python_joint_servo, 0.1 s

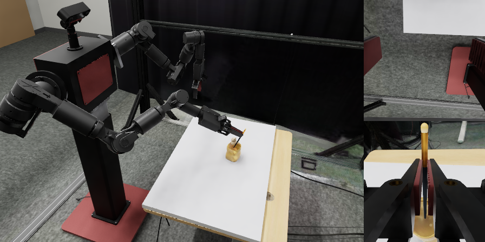R joints -32 95 58 -65 -5 58 61, 680 130 174, 80 32 -51, 24 -95 -21, 5. L joints 52 72 -95 -113 -47 143 -50, 364 470 149, -3 1 -100, 2 -100 -1, 86. Camera 783 -943 960, -28 77 -56, 94 34 0
right.servo_j([-0.551, 1.662, 1.020, -1.135, -0.083, 1.021, 1.072])
right.gripper.move(0.005)
left.servo_j([0.900, 1.265, -1.663, -1.969, -0.822, 2.490, -0.874])
left.gripper.move(0.086)

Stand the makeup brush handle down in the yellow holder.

right.servo_j([-0.582, 1.691, 1.003, -1.089, -0.131, 0.977, 1.114])
right.gripper.move(0.000)
